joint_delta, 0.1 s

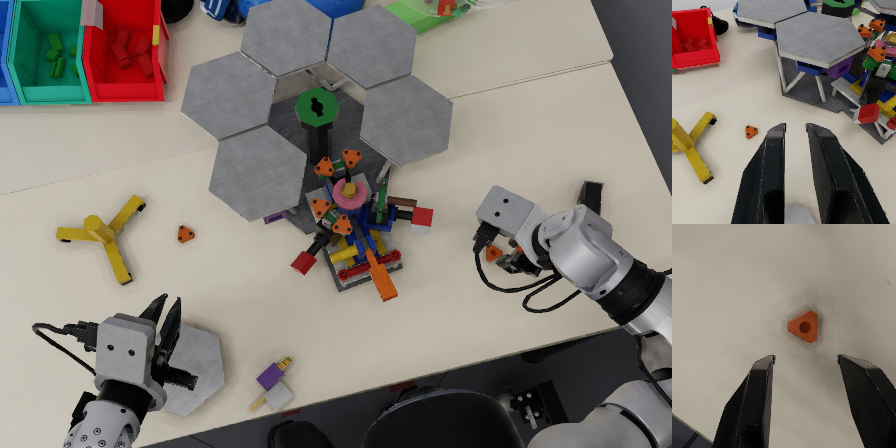R joints -46 -71 31 -14 37 80 43, 272 -208 60, 20 18 -96, 69 -72 1, 36. L joints 12 67 53 -36 -80 57 -17, 261 214 208, 83 -41 -38, -45 -89 -1, 12. Camera 83 70 929, 30 -7 -95, -22 -98 0

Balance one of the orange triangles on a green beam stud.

R481507520521497496503501 L500500500500500500500499
